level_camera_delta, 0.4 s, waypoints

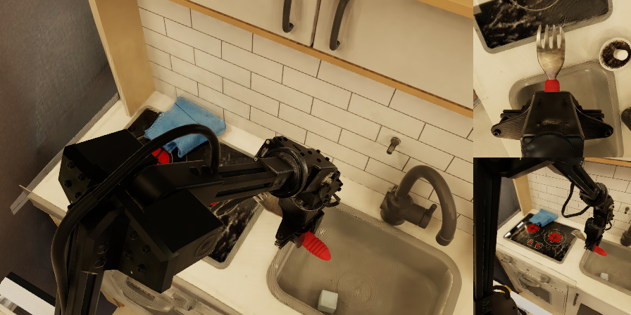R 87 603 288, 1 100 2, 72 -2 69, 21. Camera 729, 0 83 56, 100 0 0

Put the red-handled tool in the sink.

R597516463500503500480
